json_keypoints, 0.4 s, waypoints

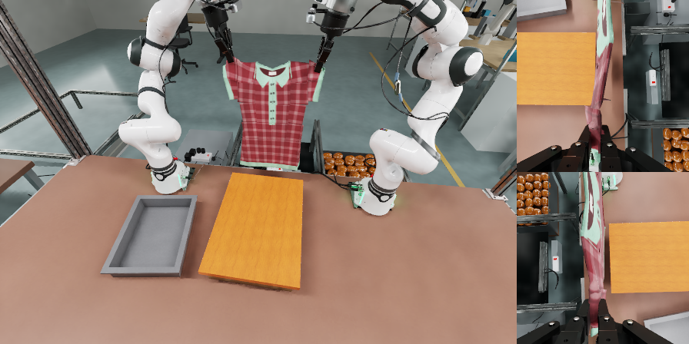R -92 -165 639, 1 29 -96, 100 -4 0, 11. L -82 156 622, 0 -19 -98, -100 3 0, 13. Camera 825 57 937, -73 -9 -68, -13 99 0
{"right": {"points": [-93.2, -199.3, 753.9, -107.8, -164.3, 639.0, -76.4, -165.5, 638.9]}, "left": {"points": [-81.8, 178.3, 740.1, -98.6, 156.5, 622.2, -66.0, 155.4, 622.2]}}

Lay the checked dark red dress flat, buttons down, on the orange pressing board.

{"right": {"points": [-97.5, -198.1, 697.3, -106.5, -166.1, 581.5, -86.3, -166.7, 581.5]}, "left": {"points": [-87.4, 179.6, 673.0, -97.9, 154.3, 555.7, -77.7, 153.8, 555.7]}}
